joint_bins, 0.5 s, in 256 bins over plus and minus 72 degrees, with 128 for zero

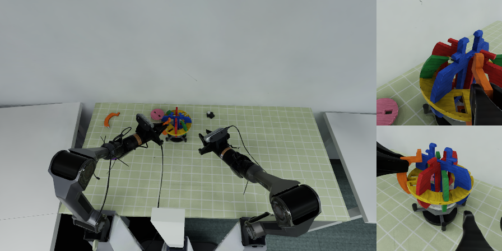R joints 24 83 -30 -22 -31 15, 343 -104 173, 77 54 -34, 57 -82 1, 30. L joints -16 99 -40 41 -48 -23, 390 76 155, 68 -69 -25, -71 -70 1, 8. Camera -128 -32 944, 55 0 -83, 3 -100 2

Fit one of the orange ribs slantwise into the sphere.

128 128 128 128 128 128 76 126 133 126 125 127 131 0
